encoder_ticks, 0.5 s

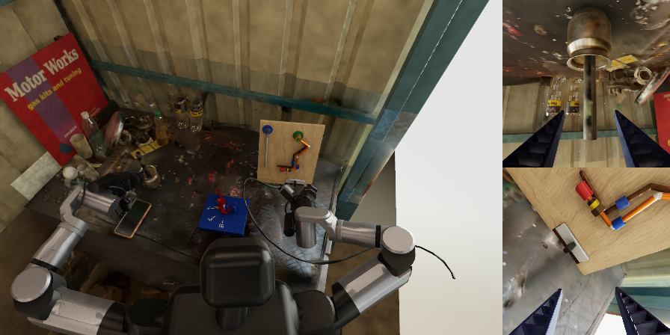R joints -91 -89 86 -135 -30 72 -49, 495 -301 115, 85 -15 -50, 34 -57 75, 60. L joints -65 96 -48 -94 83 40 -113, 580 389 184, 78 -7 -62, 9 100 -1, 59. Camera -115 -40 1040, 63 -4 -78, -6 -100 0
1010,1035,3024,515,1702,2871,1487,60,1306,3136,1497,976,2994,2507,759,59

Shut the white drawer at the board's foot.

1010,1035,3024,515,1702,2871,1487,60,1308,3145,1498,969,3000,2510,759,60
